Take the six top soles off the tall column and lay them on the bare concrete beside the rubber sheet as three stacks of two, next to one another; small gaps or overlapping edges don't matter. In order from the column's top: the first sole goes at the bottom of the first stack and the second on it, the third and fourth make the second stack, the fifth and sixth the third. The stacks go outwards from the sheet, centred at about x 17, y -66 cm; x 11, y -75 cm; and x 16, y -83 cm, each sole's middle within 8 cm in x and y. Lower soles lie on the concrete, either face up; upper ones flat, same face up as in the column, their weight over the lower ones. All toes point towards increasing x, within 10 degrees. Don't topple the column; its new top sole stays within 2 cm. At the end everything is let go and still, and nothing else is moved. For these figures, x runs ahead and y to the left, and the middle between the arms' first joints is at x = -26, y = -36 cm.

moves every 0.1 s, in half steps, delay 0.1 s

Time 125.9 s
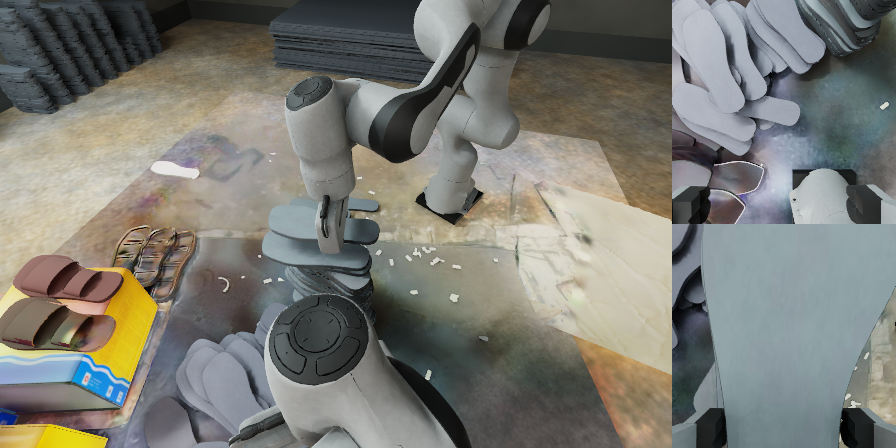C547 R506616356517599499512499599062e581542439 L499621272500600497593501537078e575568182

R503502633
R505526634
R505540630
R510558623
R511566619
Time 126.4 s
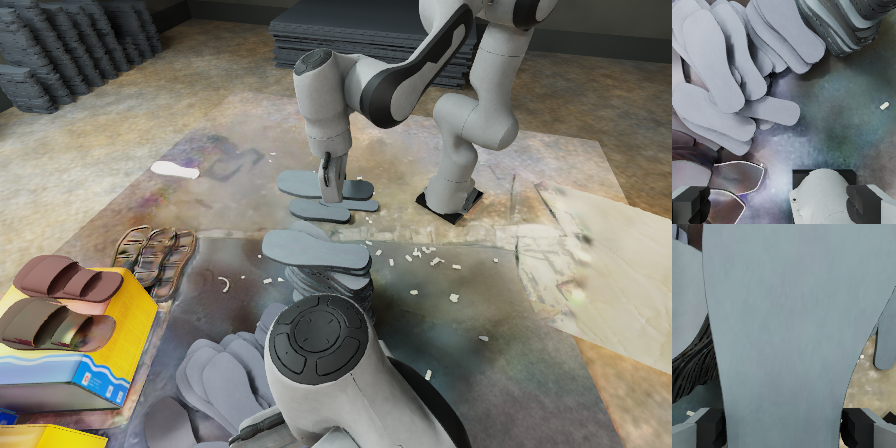C547 R506620394518598499512499599062e593536457 L499621272500600497593501537078e575568182

R511578611
R513584605
R516592600499502502490
R519592597
R521594594
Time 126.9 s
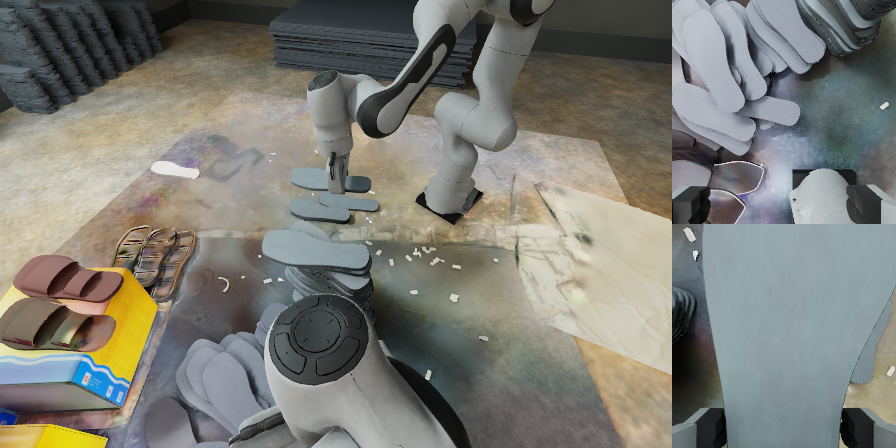C547 R508639419518598498513499599062e597535464 L499621272500600497593501537078e575568182

R523596591
R529598590
R531598591
R535594592
R538594591
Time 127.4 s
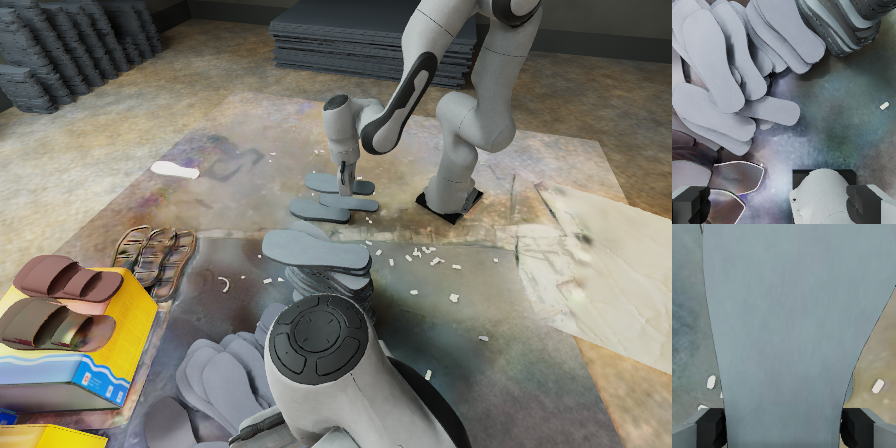C547 R516667446517598498513500599062e591536464 L499621272500600497593501537078e575568182

R537594578
R533594568
R518590543
R512586528
R504572508
